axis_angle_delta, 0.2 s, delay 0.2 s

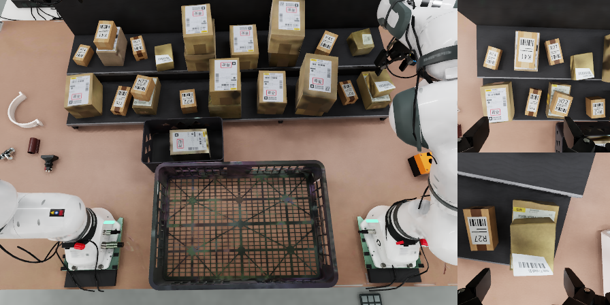R 524 -553 200, -18 -4 -98, 20 -98 0, 89. L 586 495 460, 7 -4 -100, 5 -100 5, 89. Camera -90 32 1040, 34 0 -94, -1 -100 -1

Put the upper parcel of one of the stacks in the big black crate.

right position: 0.4 -0.5 -0.9; rotation: -0.28 -0.75 0.60 0.3; gripper: 8.9
